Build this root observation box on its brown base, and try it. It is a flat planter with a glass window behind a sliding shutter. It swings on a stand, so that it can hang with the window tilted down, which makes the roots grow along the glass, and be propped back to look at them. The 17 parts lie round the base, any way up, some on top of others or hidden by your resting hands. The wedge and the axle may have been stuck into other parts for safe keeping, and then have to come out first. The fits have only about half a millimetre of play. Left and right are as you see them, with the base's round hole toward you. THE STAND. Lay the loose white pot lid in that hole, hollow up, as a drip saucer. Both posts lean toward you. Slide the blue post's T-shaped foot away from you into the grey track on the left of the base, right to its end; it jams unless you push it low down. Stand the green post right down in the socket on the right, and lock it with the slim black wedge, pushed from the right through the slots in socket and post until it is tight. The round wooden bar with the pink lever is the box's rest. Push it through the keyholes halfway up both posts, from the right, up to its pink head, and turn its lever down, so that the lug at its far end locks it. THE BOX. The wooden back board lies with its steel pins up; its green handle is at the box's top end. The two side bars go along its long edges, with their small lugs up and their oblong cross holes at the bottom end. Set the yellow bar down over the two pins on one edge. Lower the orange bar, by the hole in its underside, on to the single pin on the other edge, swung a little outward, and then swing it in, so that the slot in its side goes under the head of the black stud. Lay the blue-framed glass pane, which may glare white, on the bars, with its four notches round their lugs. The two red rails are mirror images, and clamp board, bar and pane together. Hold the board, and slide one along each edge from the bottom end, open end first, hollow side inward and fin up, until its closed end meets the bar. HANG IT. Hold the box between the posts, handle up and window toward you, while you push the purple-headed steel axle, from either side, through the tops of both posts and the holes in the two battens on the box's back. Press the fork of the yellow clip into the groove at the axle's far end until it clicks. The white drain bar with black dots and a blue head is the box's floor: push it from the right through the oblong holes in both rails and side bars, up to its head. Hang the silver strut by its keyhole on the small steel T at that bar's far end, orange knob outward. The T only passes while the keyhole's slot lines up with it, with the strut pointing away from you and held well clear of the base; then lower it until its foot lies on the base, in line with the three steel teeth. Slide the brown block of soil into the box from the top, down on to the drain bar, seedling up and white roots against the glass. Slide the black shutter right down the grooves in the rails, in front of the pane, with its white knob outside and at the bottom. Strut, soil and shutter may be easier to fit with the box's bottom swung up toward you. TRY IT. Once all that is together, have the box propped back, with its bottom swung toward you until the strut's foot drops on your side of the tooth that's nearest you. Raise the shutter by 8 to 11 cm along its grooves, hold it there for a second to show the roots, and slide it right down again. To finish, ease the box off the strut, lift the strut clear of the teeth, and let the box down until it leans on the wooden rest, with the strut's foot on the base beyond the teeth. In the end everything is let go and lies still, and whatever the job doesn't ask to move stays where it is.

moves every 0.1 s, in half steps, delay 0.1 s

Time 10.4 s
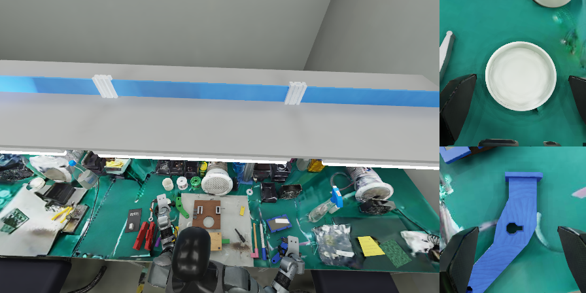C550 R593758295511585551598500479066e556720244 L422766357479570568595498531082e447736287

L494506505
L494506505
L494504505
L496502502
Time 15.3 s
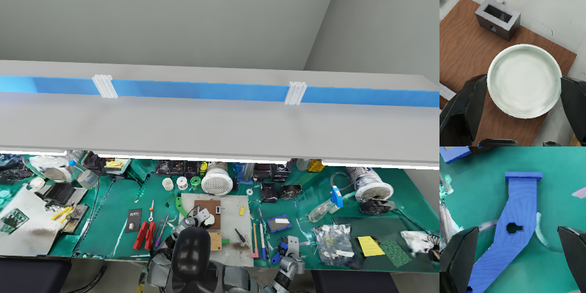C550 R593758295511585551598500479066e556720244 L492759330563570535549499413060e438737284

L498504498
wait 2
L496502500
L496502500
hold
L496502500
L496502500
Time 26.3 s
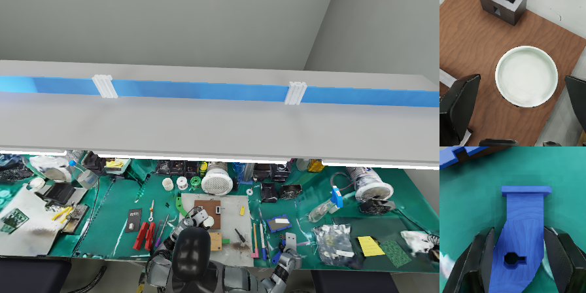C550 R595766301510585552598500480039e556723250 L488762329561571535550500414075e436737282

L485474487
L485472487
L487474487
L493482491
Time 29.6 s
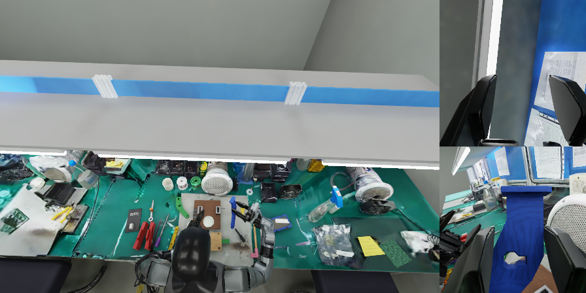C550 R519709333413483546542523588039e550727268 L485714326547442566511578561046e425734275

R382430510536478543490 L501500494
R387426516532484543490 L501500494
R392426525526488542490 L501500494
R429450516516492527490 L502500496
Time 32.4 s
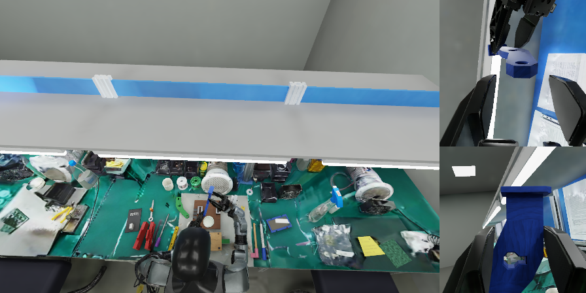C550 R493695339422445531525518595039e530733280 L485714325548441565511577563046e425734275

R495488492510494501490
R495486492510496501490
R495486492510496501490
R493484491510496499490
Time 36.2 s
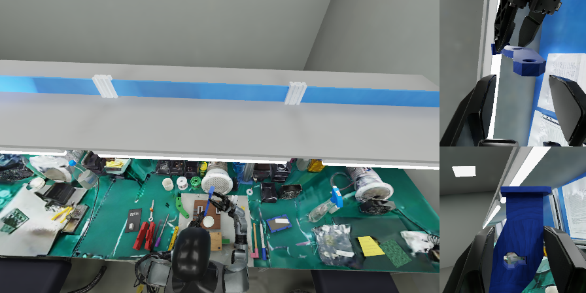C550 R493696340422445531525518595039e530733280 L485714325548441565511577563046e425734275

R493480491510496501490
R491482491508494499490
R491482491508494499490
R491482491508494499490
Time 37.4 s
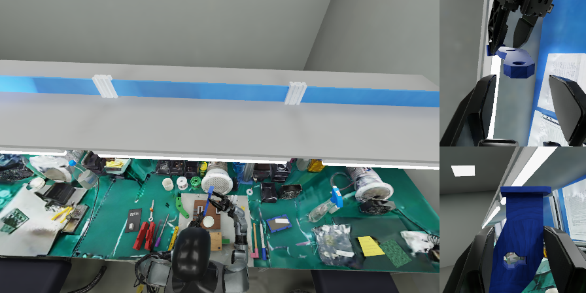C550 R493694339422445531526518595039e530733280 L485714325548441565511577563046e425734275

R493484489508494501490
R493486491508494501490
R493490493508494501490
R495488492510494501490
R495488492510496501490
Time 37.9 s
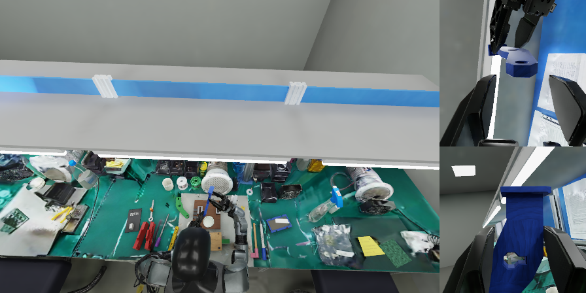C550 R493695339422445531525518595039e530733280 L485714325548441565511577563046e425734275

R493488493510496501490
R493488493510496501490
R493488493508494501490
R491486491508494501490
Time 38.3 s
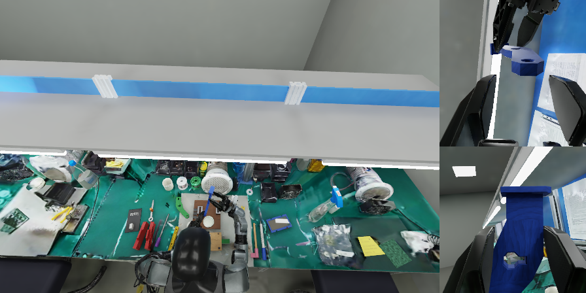C550 R493696340422445531525518595039e530733280 L485714325548441565511577563046e425734275

R491484491508496501490
R491482491510496501490
R491482491510496501490
R491482491508496499490
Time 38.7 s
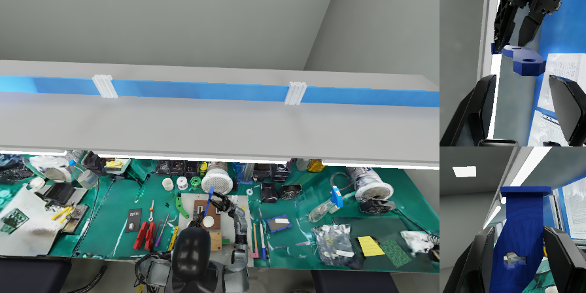C550 R493696340423445531525518595039e530733280 L485714325548441565511577563046e425734275

R491482491508496499490
R491482491508494499490
R491482491510494501490
R491482491510494501490
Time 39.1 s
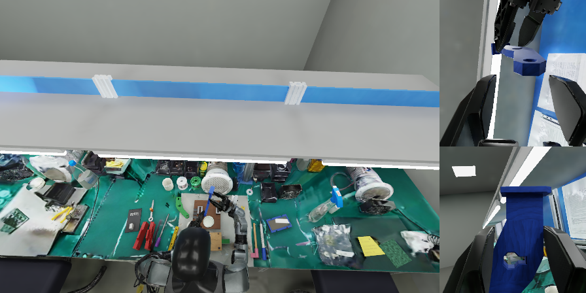C550 R493696340422445531525518595039e530733280 L485714325548441565511577563046e425734275

R491480491510496501490
R491480489510496501490
R491480489510496501490
R491480489510496501490
R491480491508496499490
R491480491508496499490
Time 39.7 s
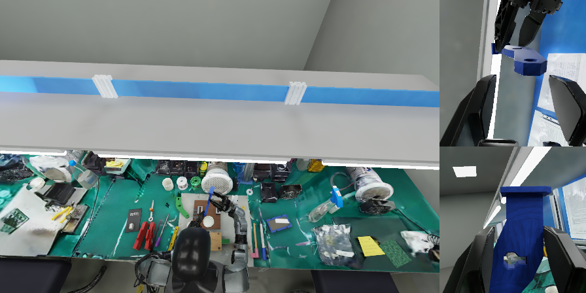C550 R493696340423444530525517595039e530733280 L485714325548441565511577563046e425734275

R491484493506496499490
R493486493506496501490
R493486493506496501490
R493486493506496501490 L507496507
R493486493506496501490 L511492513498502502500
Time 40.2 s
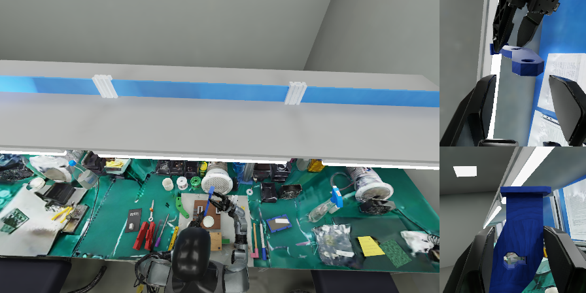C550 R493695340422445530525517595039e530733280 L485714325548441565511577563046e425734275

R493486493506496501490 L514490517
R493486493506496501490 L512490517498504502500
R493490493506496499490 L509490515
R495492494 L507492515
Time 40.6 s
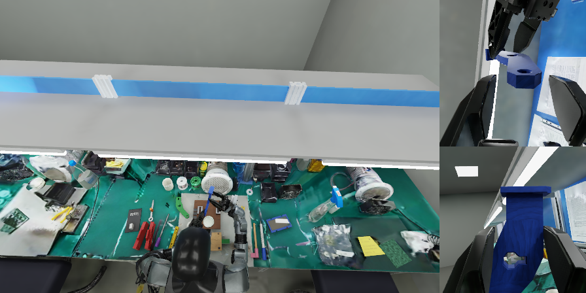C550 R493694339422444529524515596039e530733281 L487712327550442564511578562046e426734277

R498496496 L505494516
L507492515
L507492513
L505492512500500500500
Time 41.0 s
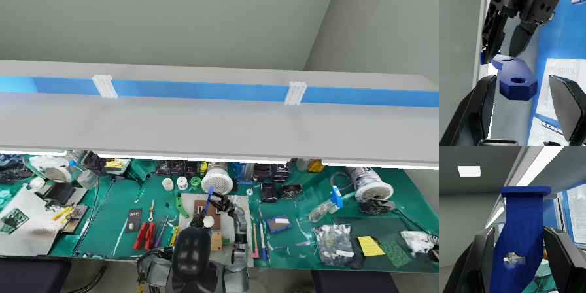C550 R492694339422444527523514596039e530733281 L489711329550442564511578562046e427734279

L505492512
L505492512
L503494510
L507490515
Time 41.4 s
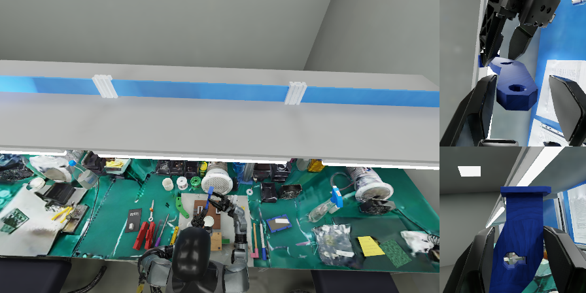C550 R492694339422444527523514596039e530733281 L490711330551442564511578562046e428734281

L512482521
L510484519498500500500
L503490512
L501496508
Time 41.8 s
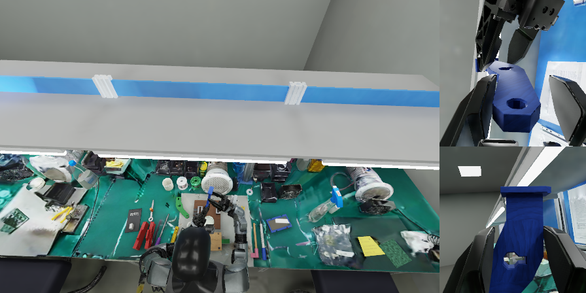C550 R492694339422444527523514596039e530733281 L491709332551442564511578562046e429733282

L501496506
L499496506
L499496506
L499496506
L499496506
L499496506
L499496506
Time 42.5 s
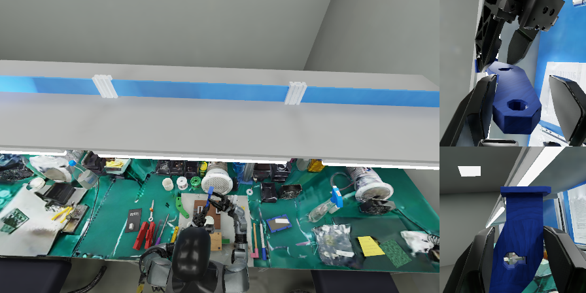C550 R492694339422444527523514596039e530733281 L492708332551443564511578561046e429733283

L498498504
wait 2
R502504502
R502506504
R505510506
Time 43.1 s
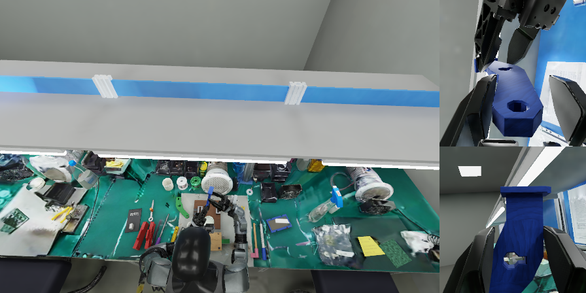C550 R492694339422444527523514596039e530733281 L491708333551443564511578561046e429733283

R505512508
R505512510
R505512510
R505510508
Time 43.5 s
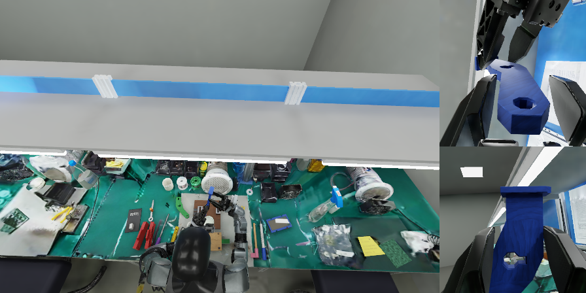C550 R493695339422443526522514597039e530732281 L491708333551443565511579561046e429733283

R503508506
R503506506
R500502504
R500498502
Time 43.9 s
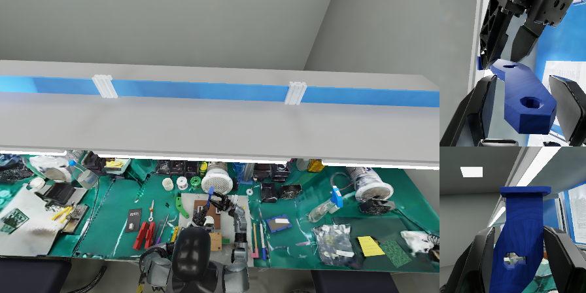C550 R493695339422443526522514597039e530732282 L491708333551443565511579561046e429733283

R498496500
R498496498
R498496498
R498496498
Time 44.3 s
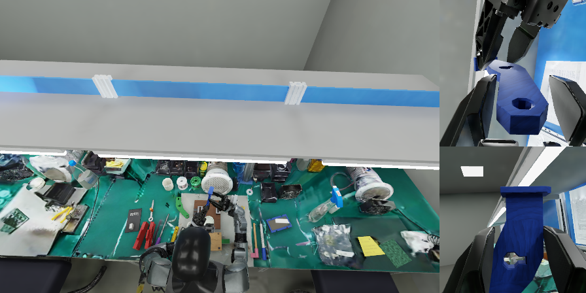C550 R493694339422443525522513597039e530732282 L491708333551443565511579561046e429733283

hold
R500500500
hold
hold
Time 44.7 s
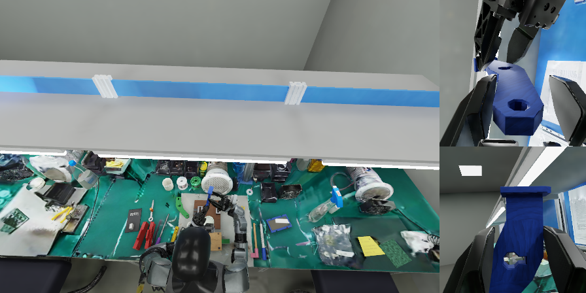C550 R492693339422444526523513596039e530732282 L491708333550442564511578562046e429733283

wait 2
R504506502
R504510502
R506512503
R506514505
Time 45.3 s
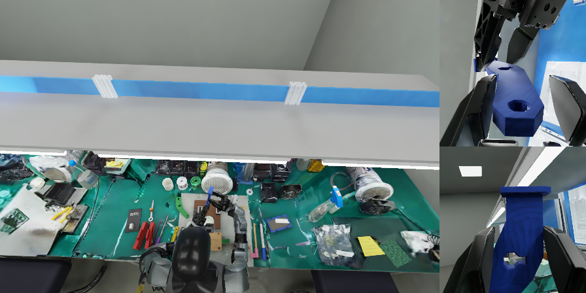C550 R493694339422443526523513596039e530732281 L491708333551443564511578561046e429733283

R507514507
R507514509
R505512508
R505508506
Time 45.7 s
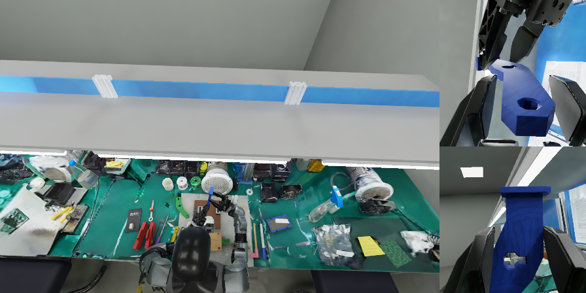C550 R493695339422443526522514597039e530732281 L491708333551443564511579561046e429733283

R503504506
R500502504
R498498502
R498494500
R496494498
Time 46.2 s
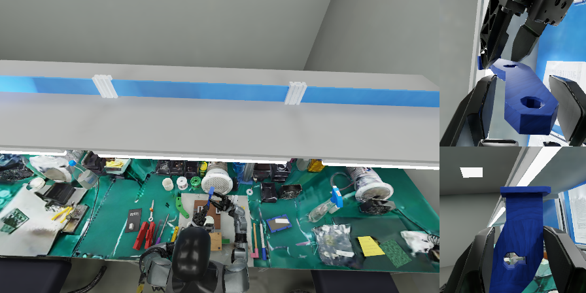C550 R493695339422443526522513597039e530732281 L491708333551443564511578561046e429733283

R496496500
R498496500
R498498500
R498498500
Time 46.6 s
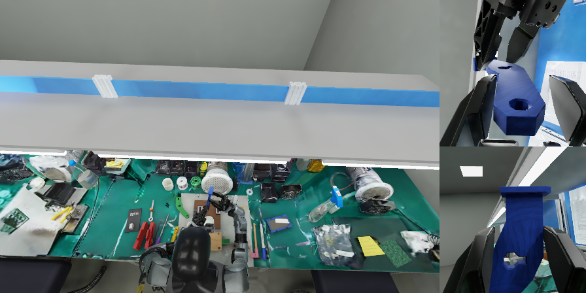C550 R493694339422443526522513597039e530732281 L491708333551443564511578561046e429733283

hold
hold
hold
hold
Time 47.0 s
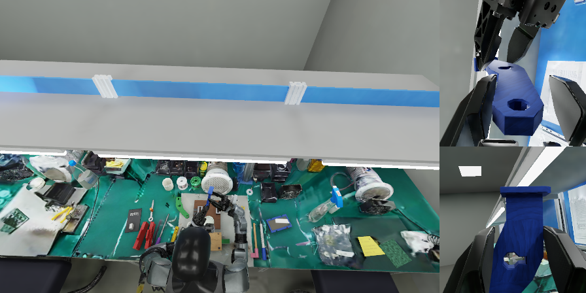C550 R492694339422444527523514596039e530732281 L491708333551442564511578561046e429733283

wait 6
R500502500498500500490
R502506502
R502506502496500502490
R502508504
R504508504496502500490
R505510506
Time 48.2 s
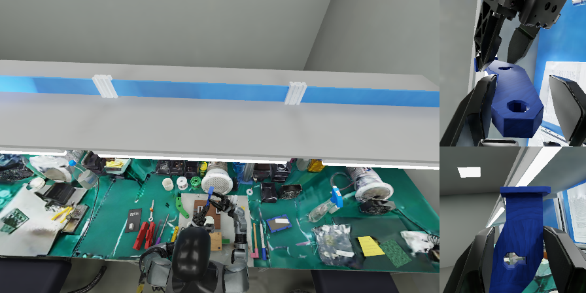C550 R493694339422444528523515596039e530733281 L491708333551443564511579561046e429733283

R505510506496504500490
R505510506
R505508506
R503504506
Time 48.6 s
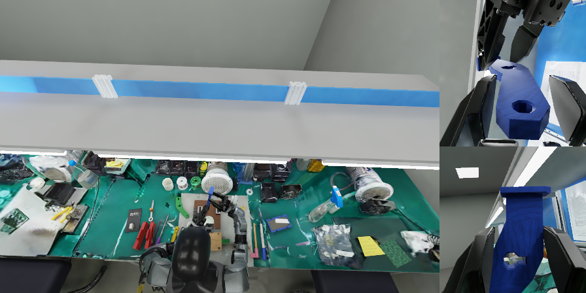C550 R493695339423444529524517596039e530733280 L491708333551443565511579561046e429733283

R502504504
R502504504
R502504504
R502504504
R502504504
R502504504
R502502504
hold
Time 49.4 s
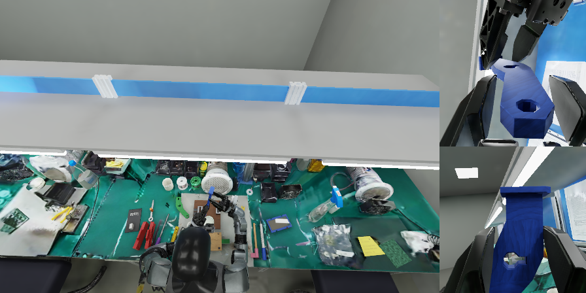C550 R493696340423444529524517596039e530733280 L491708333551443564511578561046e429733283

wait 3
L500498500500500500460
L500500500500500500460
L500500500500500500469
L500500502500500500473
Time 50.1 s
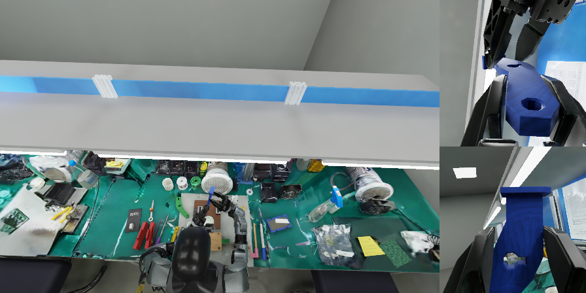C550 R494696340423444530525518595039e530733280 L491708333551442564511578561027e429733283

L500500502500500500473
L502500500500500500473
L500500502
L500500502
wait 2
R498498498500500500515
R498498498500500502515
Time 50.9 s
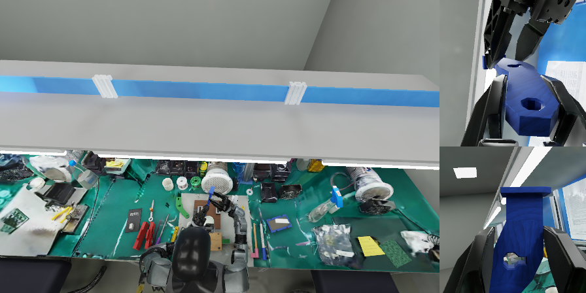C550 R494696340423444530524518595039e530733280 L491708333551442564512578562027e429733283

R498498498500500500512
hold
hold
hold
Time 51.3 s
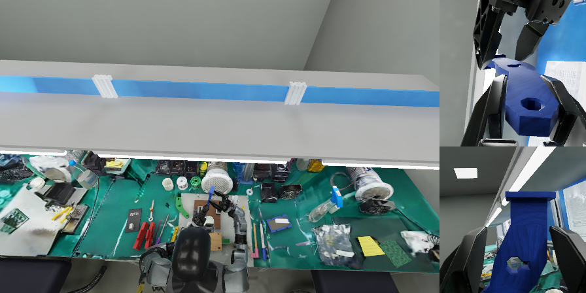C550 R493695340423443530525517595052e530733280 L491708333551442564511578561027e429733283

hold
R519518492
R537532485
R552538479
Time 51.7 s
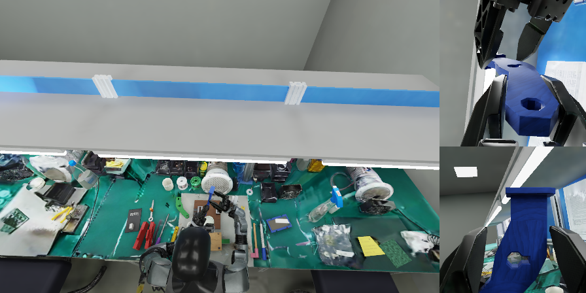C550 R494696339423444530524517595052e530733280 L491708333551442564511578561027e429733283

R558536479
R574542471493508487500
R587548464487516467500
R593548456484518455500 L501512494504502524490
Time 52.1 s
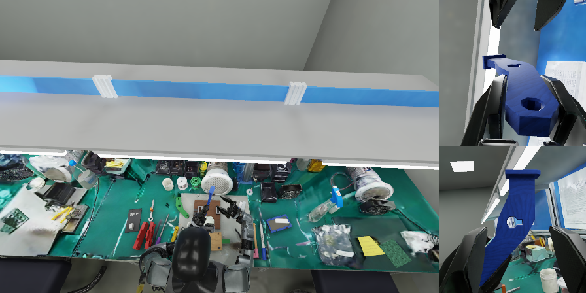C550 R506706335420451534529518594052e536734273 L491708333551442564511578561027e428733283

R593542456484518455500 L501524490506502548490
R595542458484520455500 L504528482511504561490
R597544457484522453500 L508528479511504561490
R599546457484522451500 L507528483511504561490
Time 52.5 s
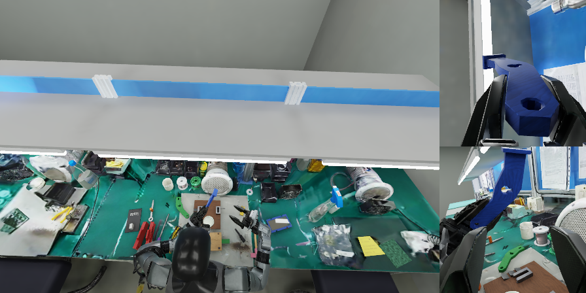C550 R522715327414481547544518588052e549729260 L490712332565457562490576564027e421727284

R601548459484522449500 L505526484512504563490
R603546459484522449500 L503526486512502563490
R607548461484524449500 L503528486512502563490
R609548458486524449500e526446448 L503528488512500563490
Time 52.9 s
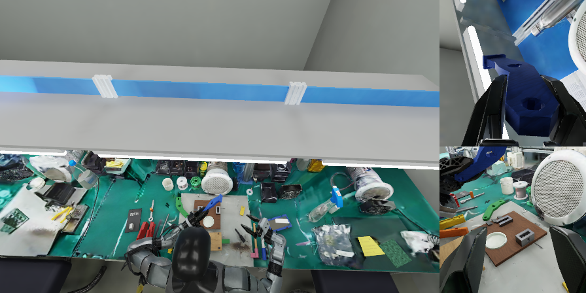C550 R537724319418513556557512581052e556722250 L490717331578481559463562569027e414717285

R611548458485526447500e522446450 L501528488510500563490
R576528473493518464500 L499530488510498565490
R541506490499510484500 L497532490510498565490
R520496498501506494500 L495532492510498565490
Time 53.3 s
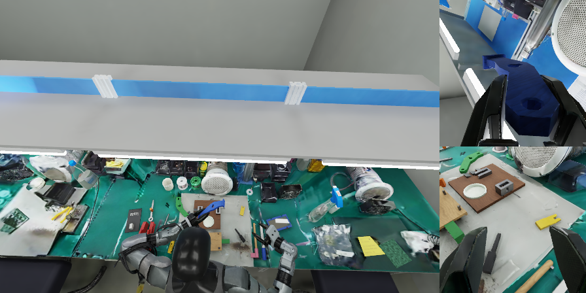C550 R551732313430537561567503575052e559715244 L490721330580508560442538572027e411708286

R518496496500506496500 L493534493508496566490
R516496497502506498500e509478491 L492536495506494568490
R516498497e509474489 L490536495504494568490
R512496497 L486538495504494568490
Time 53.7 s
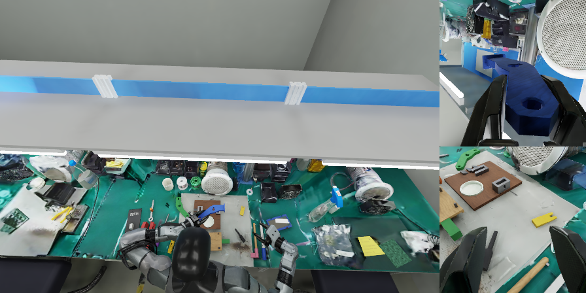C550 R552732313431538562567501574052e559714243 L490725329570534562432508573027e412701290

R510494499 L482540498502494568490
R512496497 L480540498502494568490
R514496497 L476540500500494570490
R512496497 L472538502500492570490
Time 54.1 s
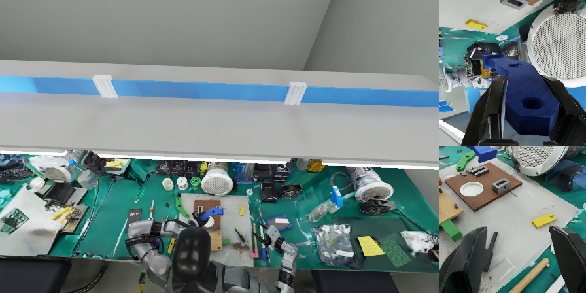C550 R552732313431537562567501574052e560712243 L489730327552556565435477572027e420697299

R512496497e508480495 L470536503498492570490
R514496497e508478495 L466536503498494568490
R514496497 L464532503498494568490
R514494499 L462530505498496568490
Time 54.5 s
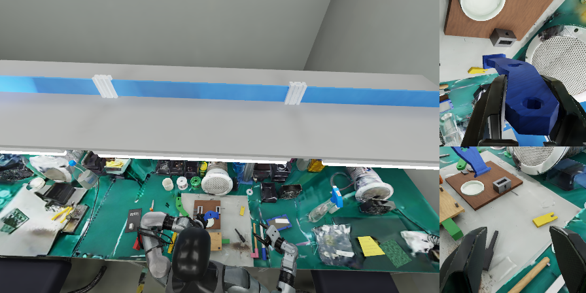C550 R552732313431538562567501574052e561711242 L486735326526571565450452572027e433692307

R514494499 L462526505498498568490
R514496497 L458522506498498568490
R514496497 L458520506498500568490e576452499
R514496497 L454516506498502568490e576452493
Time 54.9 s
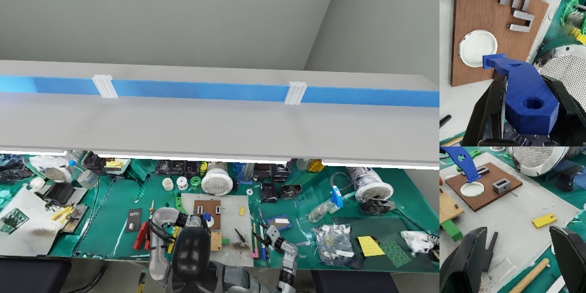C550 R552731313431537562567501574052e561710242 L482739326498575566475436573027e446687310

R514496499 L451516508498502566490
R514496499e506484495 L460514505496498543490
R514496497e506484495 L476504506498496520490
R512494497 L489498507501496506490
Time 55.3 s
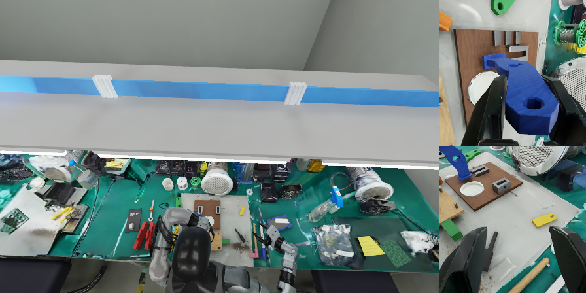C550 R552732313431538562567501574052e561710242 L476741326476572565500433574027e457682309

R512494499 L495496506
R514496499 L497496506
R514496499 L496496504
R514496499 L498496504
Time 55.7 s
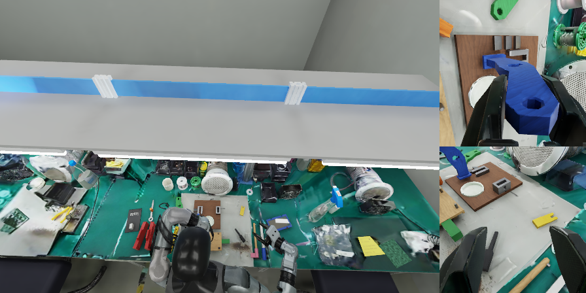C550 R552732313431537562567501574052e562709242 L475741326475572565501433574027e457682309

R514494499 L498496504
R514494499 L499496506
R512494499 L499496506
R512494499 L499496506
R512494499 L499498506
R514494499 L497498506
R514494499 L498498504
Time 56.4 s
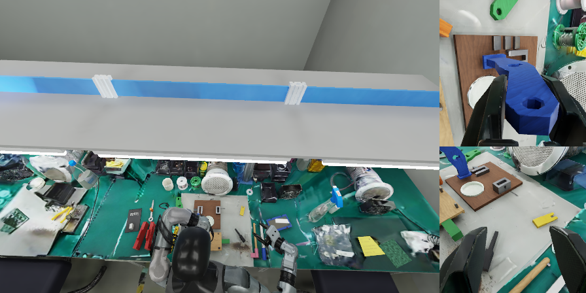C550 R552732313431537562567502574052e562709242 L475741327475572565501433574027e457682309

R512494499 L498498502
R512494499 L498498502
R510494499
R510494499 L498498502
R510494499 L498498502
R510494499
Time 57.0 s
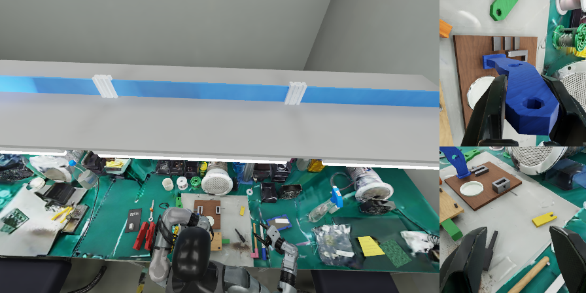C550 R552732313431537562568502574052e562709242 L475741327474571565500433574027e457682309

R510494499
R508496499
R506498499
hold
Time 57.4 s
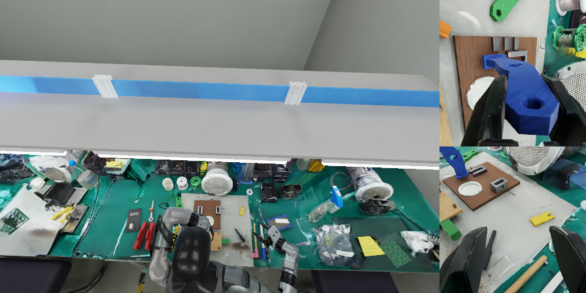C550 R553731312432537563568501573052e562708242 L475741327474571565500433574027e457682309

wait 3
L500502502
L500504502
L500508504502500498490
L500510502e510486495
